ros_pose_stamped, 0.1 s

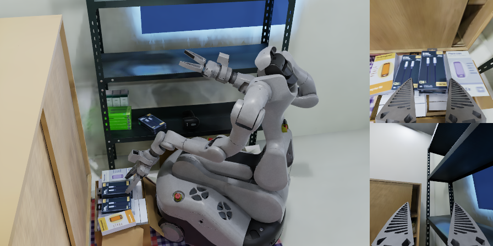R 415 -130 914, 92 18 34, 19 -98 0, 119. L 613 176 290, 52 30 -80, 49 -87 -1, 100. Camera -219 1467 1710, 30 -77 -56, -93 -37 0
right_pose: {position: {x: 0.4154, y: -0.1300, z: 0.9140}, orientation: {x: -0.573, y: -0.055, z: -0.814, w: 0.078}}
right_gripper: {position: 0.1185}
left_pose: {position: {x: 0.6131, y: 0.1756, z: 0.2897}, orientation: {x: -0.917, y: -0.240, z: -0.306, w: 0.083}}
left_gripper: {position: 0.1001}

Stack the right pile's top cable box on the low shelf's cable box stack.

right_pose: {position: {x: 0.4155, y: -0.1300, z: 0.9139}, orientation: {x: -0.573, y: -0.055, z: -0.814, w: 0.077}}
right_gripper: {position: 0.1194}
left_pose: {position: {x: 0.6159, y: 0.1735, z: 0.2831}, orientation: {x: -0.917, y: -0.237, z: -0.309, w: 0.083}}
